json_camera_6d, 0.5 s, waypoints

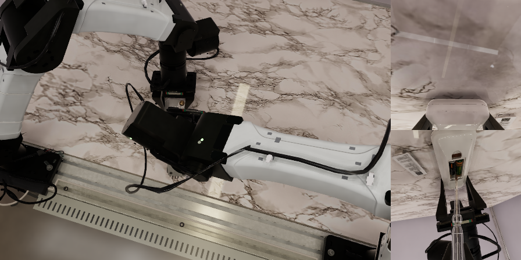R -33 -30 632, -12 -37 92, -98 -9 -16, 12. L -51 -55 770, -2 69 72, 100 4 -1, 51. Camera 701, 2 -40 -92
{"right": {"position": [-0.033, -0.030, 0.632], "rotation": [-0.144, 0.925, 0.352, -0.983, -0.091, -0.161], "gripper": 0.012}, "left": {"position": [-0.051, -0.055, 0.770], "rotation": [0.036, -0.723, 0.690, 0.999, 0.040, -0.010], "gripper": 0.051}}

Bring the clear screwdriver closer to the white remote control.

{"right": {"position": [-0.032, -0.019, 0.640], "rotation": [-0.145, 0.925, 0.350, -0.983, -0.094, -0.156], "gripper": 0.000}, "left": {"position": [-0.059, -0.050, 0.774], "rotation": [0.051, -0.718, 0.694, 0.996, 0.083, 0.013], "gripper": 0.030}}
